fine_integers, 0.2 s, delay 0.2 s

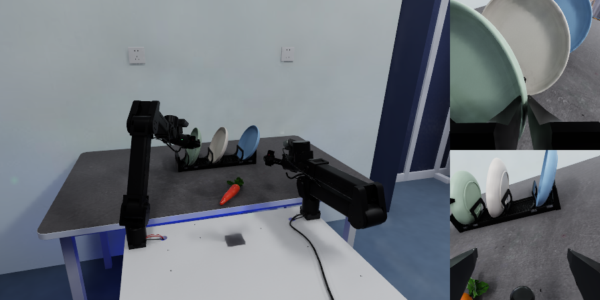R 233 -258 134, 95 22 -23, 13 -92 -36, 92. L 486 18 141, 43 -79 -45, -82 -54 17, 6. Camera -829 246 594, 91 -25 -34, -26 -96 0
23252,-25830,13352,-22012,1674,-16612,9180,48567,1792,14105,20321,-9563,11207,555

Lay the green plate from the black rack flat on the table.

23252,-25826,13368,-22008,1672,-16615,9180,46787,-69,20499,20343,-9768,11296,0
